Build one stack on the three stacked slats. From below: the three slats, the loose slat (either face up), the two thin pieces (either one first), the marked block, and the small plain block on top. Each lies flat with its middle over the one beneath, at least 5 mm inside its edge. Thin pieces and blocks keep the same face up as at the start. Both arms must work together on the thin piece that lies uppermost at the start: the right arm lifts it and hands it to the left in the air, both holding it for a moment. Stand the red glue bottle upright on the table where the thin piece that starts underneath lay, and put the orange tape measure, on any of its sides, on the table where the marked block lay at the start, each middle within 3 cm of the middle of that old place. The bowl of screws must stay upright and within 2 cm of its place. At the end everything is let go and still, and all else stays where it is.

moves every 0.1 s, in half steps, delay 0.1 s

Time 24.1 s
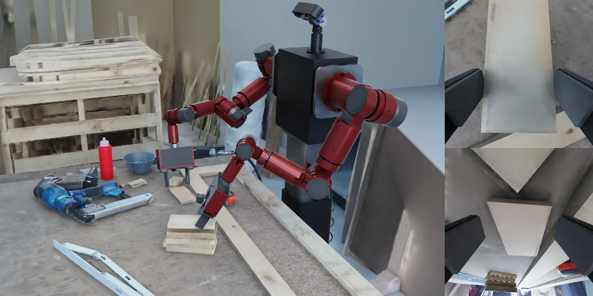C520 R455716728509596473591503542079e502647789 L484699619450586502504500600073e580667621

R500512500 L502508501
R500510500 L500510500
R500512500 L500512500
R500512500 L502514501
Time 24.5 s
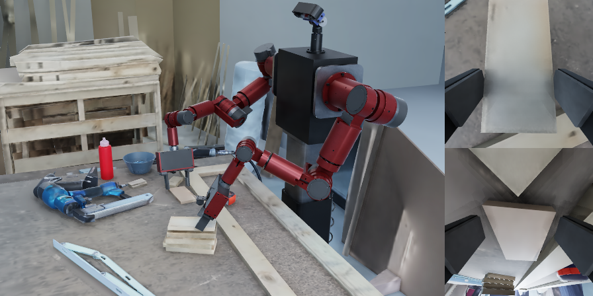C520 R455719728509596473591503542079e502646788 L484701619450586502504500600073e581668621

R503510499 L502512501
R501508498 L500508500
R500506500500498500494 L500502500500502500514
R500500500500500500494 L502500501500502500506
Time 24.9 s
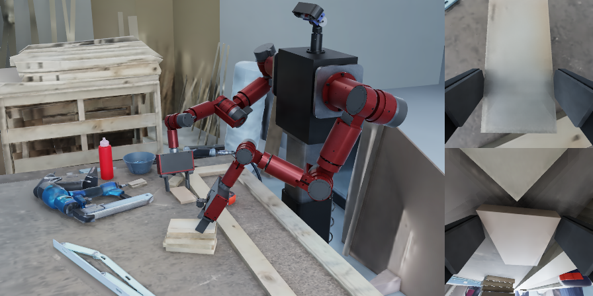C520 R455720728510596473590503543076e502646788 L484702619450586502504500600076e581668621

R500498500500500500488 L501500498
R500500500500500500488
R500500500500500500488
R500500500500500500494
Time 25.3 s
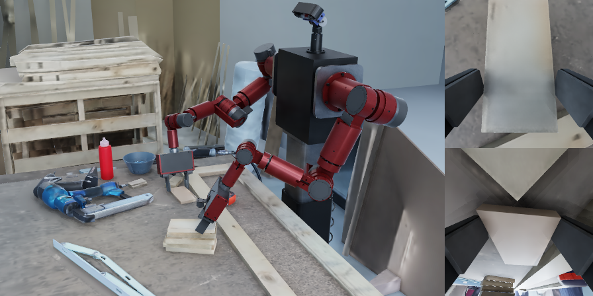C520 R455720728509596473591503542071e502646788 L484703619450586503504500600078e581668621

R500500500500500500494
R500488500500500500494 L500490500
R500478500500500500504 L500478500
R500474500 L499472502
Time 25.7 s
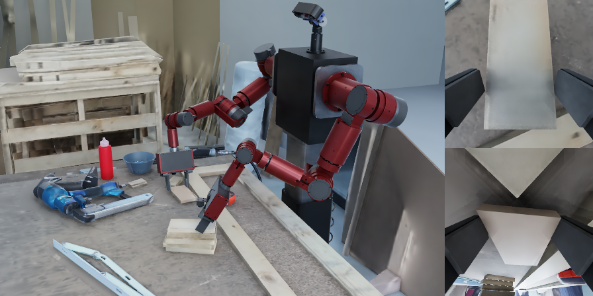C520 R455718728510596473591503542071e502646788 L485700618450586502504500600078e581668620

R500474500 L497472501
R498474499 L497472501
R498472499 L499472502
R498484499 L499484502
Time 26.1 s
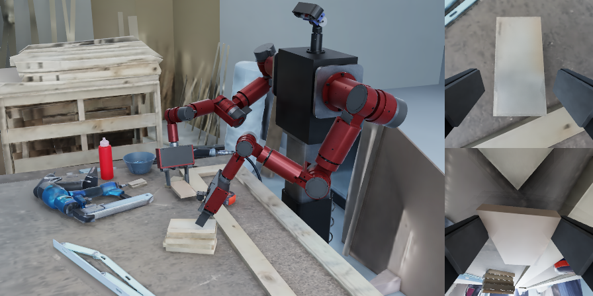C520 R456712728510596473591503542071e501646789 L485695618450586502504500600078e579666620

R498496499 L498494499
hold
hold
hold
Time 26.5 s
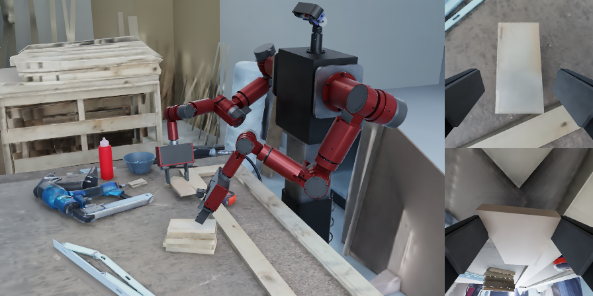C520 R455712728509596473591503542071e501646790 L484694619450586503504500600078e578666621

hold
L497500520498508499500e496498505
L492502574498532499500e489494513
L490500637498558499500e481490523
L497496680495576502500e474486531
L511492700494588504500e472484536
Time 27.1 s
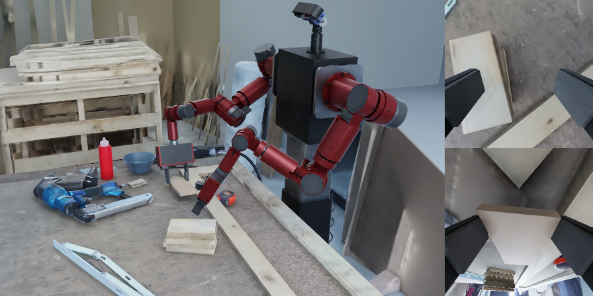C520 R455712728509596473591503542071e501646790 L483694645454587520544503590078e575664625

L530490697493588506500e471482538
L538486674495580509500e476482536
L538488634495562507500e481484529
L527490578498536506500e489490519
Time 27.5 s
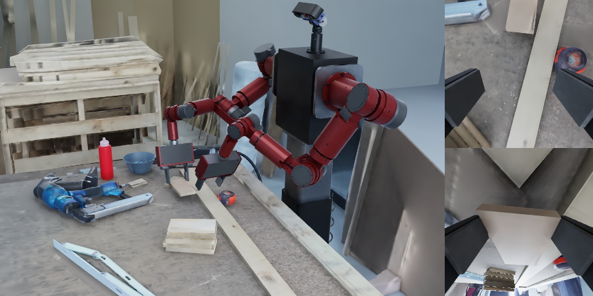C520 R455712728509596473591503542071e501646790 L492692684469586540588510547078e570661631

L510496529499514502500e497496508
L502500505
hold
hold
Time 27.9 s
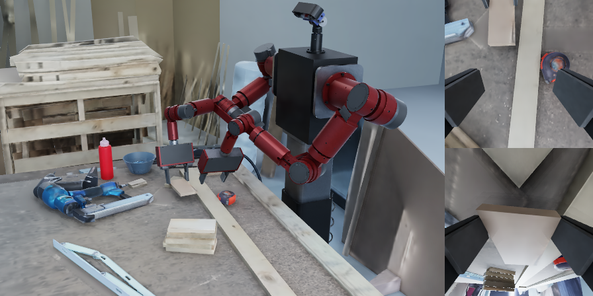C520 R455712728509596473591503542071e502647789 L492691686470586541589510544078e569660633

hold
R509496488499500502500e505504498
R536482456500500506500e518510487
R570468421501500509500e533514474
R597458399498500510500e543516465
R611450396493500508500e545516465
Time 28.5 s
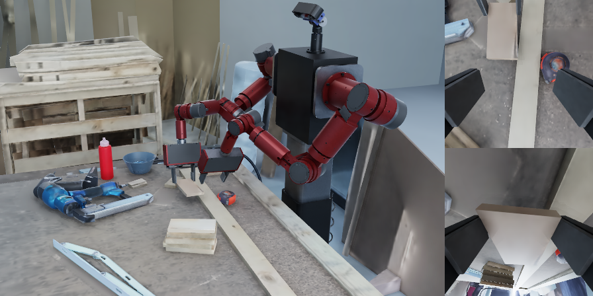C520 R471703711502596472591510540071e508649785 L492691686470586542589510544078e569660633

R607454414491500507500e540514472
R573470448494500504500e528510483
R530490481e512502492
R506498496
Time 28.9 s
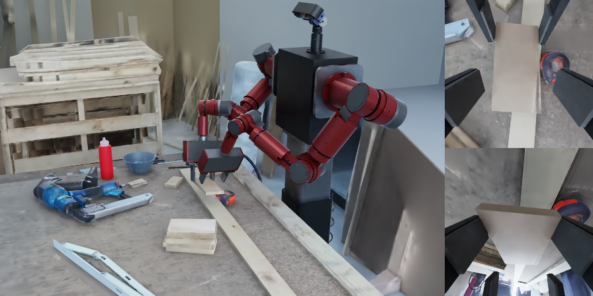C520 R483698701500595468591514540071e513651781 L492691686470586542589510544078e569660633

hold
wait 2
R503490499
R506478502496500499500
R504480501
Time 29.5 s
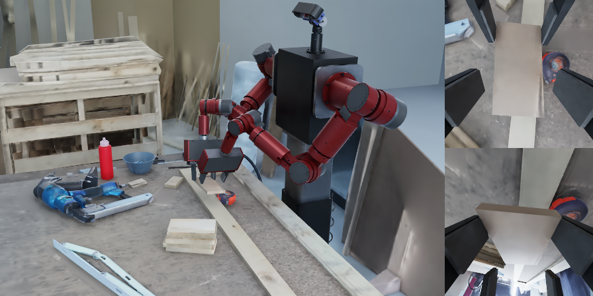C520 R484695701500594467591514540071e513651781 L492691686470586542589510544078e569660633

R500488500
R500488500
R502486501
R502488501
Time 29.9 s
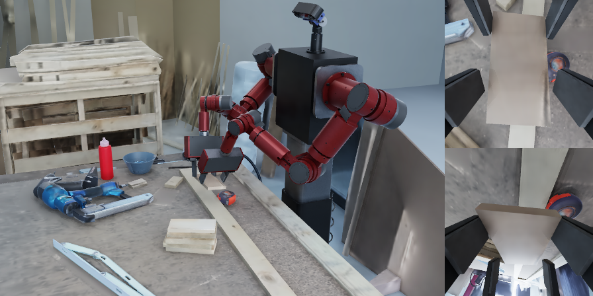C520 R484693702500594467591513539071e512650781 L492691686470586542589510544078e569660633

R501490498
R501494498
hold
hold
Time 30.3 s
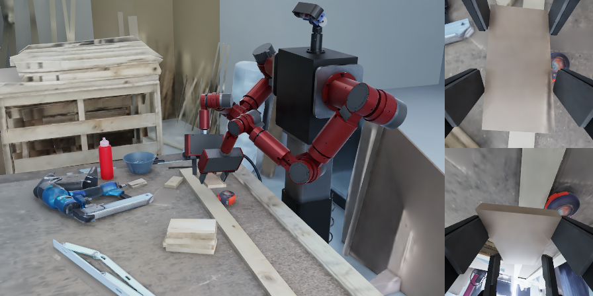C520 R484691702500594467591514539071e512650781 L492691686470586542589510544078e569660633

hold
L500500500500500500494
L500500500500500500494
L500500500500500500488
L500500500500500500488
L500500500500500500488
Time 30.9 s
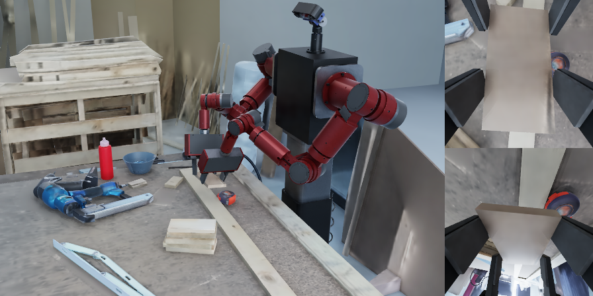C520 R484691702500594467591514539071e512650781 L492691686470586542589510544071e569660633

L500500500500500500494
L500500500500500500494
L500500500500500500494
L500500500500500500504
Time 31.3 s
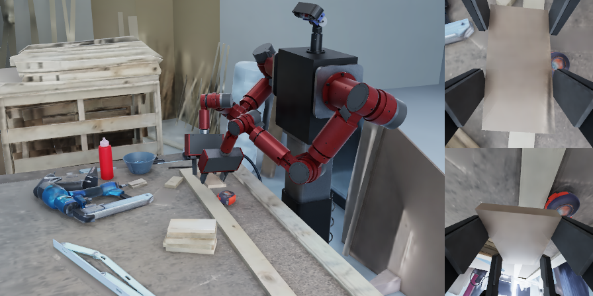C520 R484691702500594467591514539071e512650781 L492691686470586542589510544071e569660633

hold
hold
R500500500500500500514
R500500500500500500508
hold
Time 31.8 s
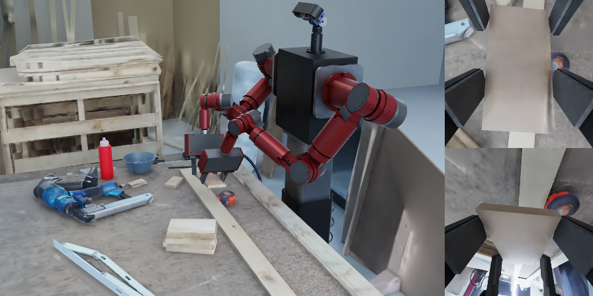C520 R484691702500594467591514539078e512650781 L492691686470586542589510544071e569660633

hold
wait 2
R496488505
R495478509
R496486505
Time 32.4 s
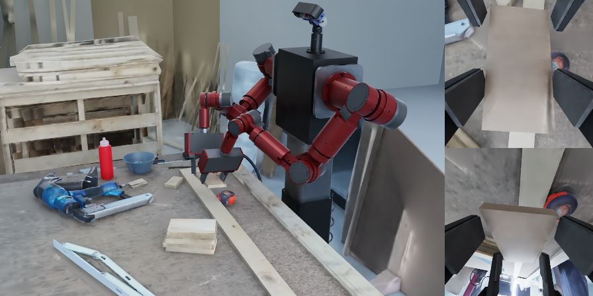C520 R484689702501594467591513540078e511650781 L492691686470586542589510544071e569660633

R495484507
R494478511
R496484505
R497496501
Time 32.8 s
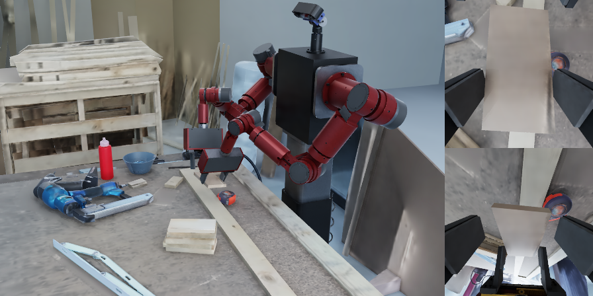C520 R483686704500594467591514540078e510649782 L492691686470586542589510544071e569660633

R500500500
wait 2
L494502487500492500500e503502497
L479504452501474496500e506506489
L467508405505452493500e511510481
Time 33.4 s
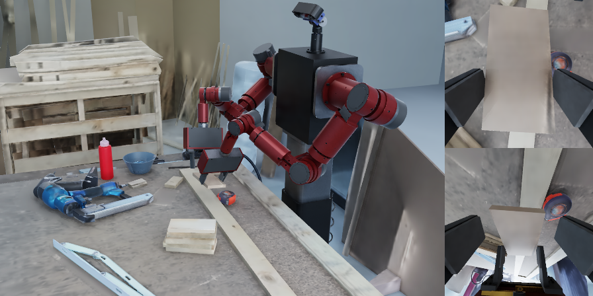C520 R483686704500594467591514539078e510649782 L490692681467586539585509552071e570661631

L459510363505434493500e519514473
L464514333505424493500e521516467
L475512320506420496500e523516466
L488508319505420498500e525514467
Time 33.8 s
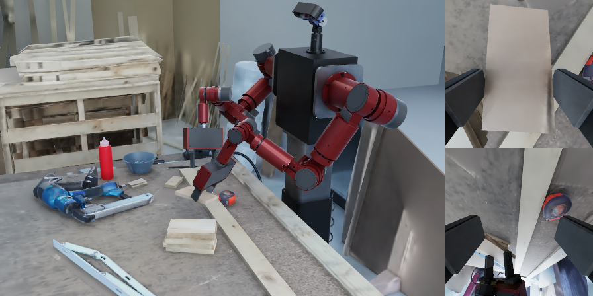C520 R483686704500594467591514539078e510649782 L482694647454586520544502590071e573663626

L501506336505430498500e521510472
L507502371504446500500e517508478
L508500422502466501500e511506487
L504502472500488500500e507504494
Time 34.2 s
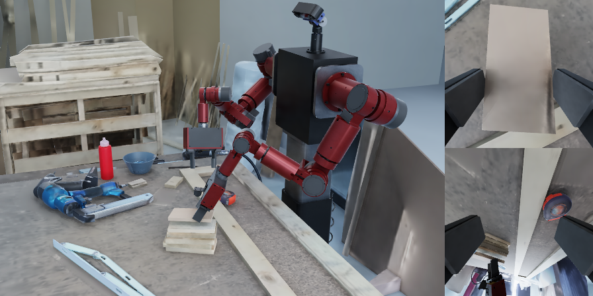C520 R483686704500594467591514539078e510649782 L483694619450586502503499600071e577665621

L501502496
hold
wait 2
R475516521501512496500e495508513
R420556577500542487500e487534553
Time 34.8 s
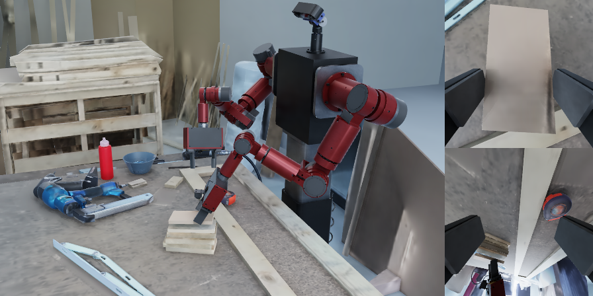C520 R481687705500594467592512536078e509651786 L483694618450586502502499600071e577665620

R369600648501574481500e487560598
R356624705504588482500e495570624
R382614714507582486500e505560619
R430576655507554492500e508536582
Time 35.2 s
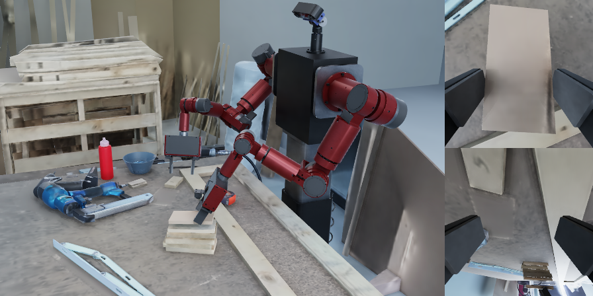C520 R452711746492596471597500474078e508661803 L483694618450586502502499600071e577665620

R474530563503520497500e505514534
R495506513
hold
hold
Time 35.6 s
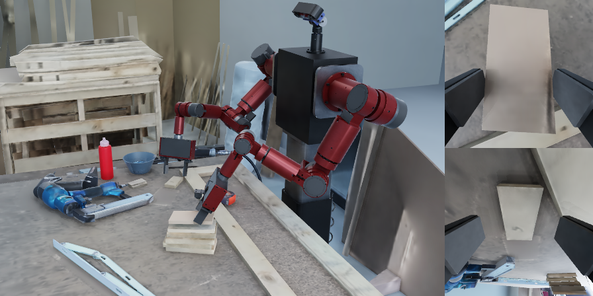C520 R451713751491596473595500469078e509664809 L483694618450586502502499600071e577665620

hold
R500506500500500500494 L500506500
R499512497500500500494 L500510500
R501514498500500500488 L500512500
R501514498500500500488 L500514500
R501520498500500500491 L503514499
